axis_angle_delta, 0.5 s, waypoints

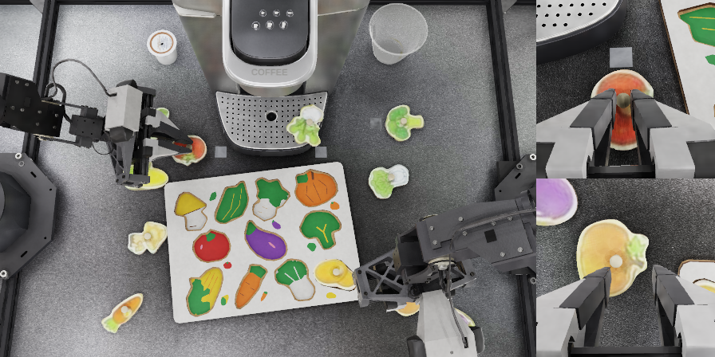R -126 -187 56, -24 -4 -97, -18 98 0, 28. L 113 145 39, 0 -81 -58, -100 0 -1, 9. Camera -138 -1 792, 25 1 -97, 0 -100 -1

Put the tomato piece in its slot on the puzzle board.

right position: 0.2 -0.6 -0.5; rotation: -0.98 -0.19 0.07 1.1; gripper: 2.9
left position: 0.0 0.4 -1.3; rotation: 0.52 0.69 0.50 1.3; gripper: 0.0
